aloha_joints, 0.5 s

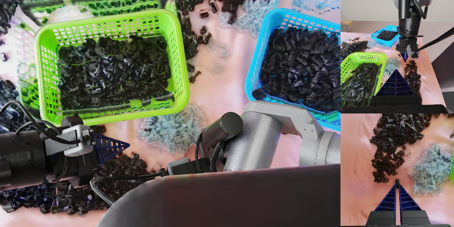R joints -38 -31 76 -82 -46 50 -128, 218 -62 13, -6 28 -96, 98 22 1, 10. L joints -39 60 -89 -85 7 -31 61, 254 86 155, 12 -88 -46, -99 -13 0, 0. Camera 139 13 1017, 19 -1 -98, -8 -100 0
[-0.680, 1.040, -1.546, -1.486, 0.117, -0.538, 1.072, 0.00, -0.657, -0.537, 1.330, -1.429, -0.795, 0.879, -2.238, 0.09]

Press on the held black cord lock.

[-0.716, 0.999, -1.566, -1.468, 0.102, -0.525, 1.047, 0.00, -0.645, -0.607, 1.303, -1.542, -0.807, 0.887, -2.193, 0.00]
